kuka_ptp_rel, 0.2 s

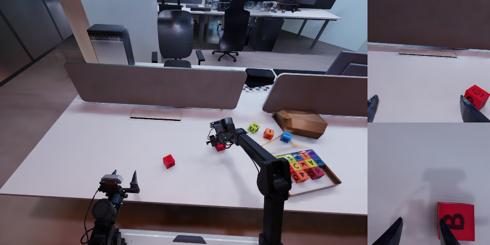R joints 16 121 99 -33 -3 -6, 518 -141 98, 51 22 -83, 39 -92 -1, 43. L joints 0 1 2 0 0 -4, 248 297 174, 100 -2 -4, -2 -100 7, 88. Camera -73 37 858, 69 1 -73, 5 -100 3

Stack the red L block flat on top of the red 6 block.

R: PTP_REL {A1 -1.67, A2 -0.16, A3 -0.67, A4 0.81, A5 -0.55, A6 -0.60}
R: GRIP(83.5)
